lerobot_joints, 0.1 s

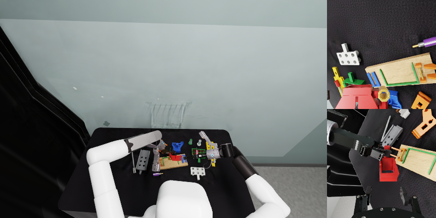R joints 55 54 -57 -89 99 61 21, 444 -90 223, 7 85 -52, 48 -49 -73, 55. L joints -107 28 123 -82 17 -37 -24, 494 21 179, 16 -45 -88, 18 89 -42, 16. Camera -79 65 1197, 70 2 -71, 5 -100 3
{"right_j1.pos": 54.7, "right_j2.pos": 53.8, "right_j3.pos": -57.2, "right_j4.pos": -89.0, "right_j5.pos": 99.3, "right_j6.pos": 60.9, "right_j7.pos": 20.8, "right_grip.pos": 81, "left_j1.pos": -107.4, "left_j2.pos": 27.9, "left_j3.pos": 123.3, "left_j4.pos": -81.9, "left_j5.pos": 17.0, "left_j6.pos": -36.9, "left_j7.pos": -23.7, "left_grip.pos": 23}

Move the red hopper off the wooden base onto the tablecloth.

{"right_j1.pos": 54.5, "right_j2.pos": 53.9, "right_j3.pos": -57.0, "right_j4.pos": -89.0, "right_j5.pos": 99.2, "right_j6.pos": 60.8, "right_j7.pos": 20.9, "right_grip.pos": 80, "left_j1.pos": -107.9, "left_j2.pos": 28.8, "left_j3.pos": 122.7, "left_j4.pos": -83.0, "left_j5.pos": 19.3, "left_j6.pos": -37.0, "left_j7.pos": -21.8, "left_grip.pos": 0}
